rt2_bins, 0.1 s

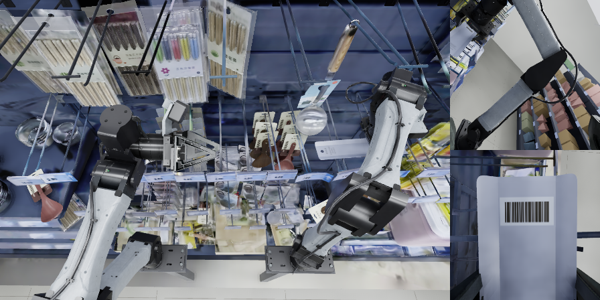R 271 -432 1076, 0 -40 -92, -100 -8 3, 62. L 165 30 1237, -5 -100 -1, -62 3 79, 98. Camera -102 -6 1707, 49 1 -87, 1 -100 -1

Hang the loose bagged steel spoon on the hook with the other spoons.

0 128 128 128 128 128 128 109 128 128 128 128 128 128 0
